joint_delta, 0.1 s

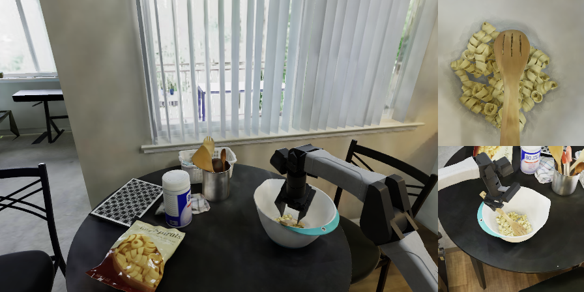R joints 13 143 141 -77 18 62, 496 103 153, 26 -25 -93, -76 -64 -4, 53. Camera -103 521 723, 88 -25 -41, -27 -96 0

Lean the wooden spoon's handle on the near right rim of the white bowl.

R480533465574493476501
